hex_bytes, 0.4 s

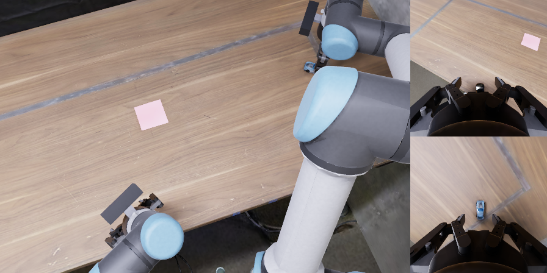R 319 1064 717, 0 100 -1, 33 1 94, 69. L -178 1055 269, -37 87 34, 68 0 74, 85. Camera 1135, 0 91 41, 100 0 0

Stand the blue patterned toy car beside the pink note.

80B82F9CE8018007BF87B4A985B5F3800800800004
